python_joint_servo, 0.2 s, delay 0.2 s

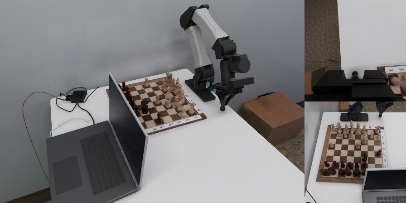R joints 94 53 29 -39 4 9, -5 182 47, 5 46 -89, 99 -10 0, 14. Camera 584 732 644, -31 -72 -62, -92 39 0
arm.servo_j([1.636, 0.923, 0.507, -0.679, 0.076, 0.152])
arm.gripper.move(0.014)

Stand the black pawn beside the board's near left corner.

arm.servo_j([1.639, 0.914, 0.483, -0.651, 0.092, 0.166])
arm.gripper.move(0.000)
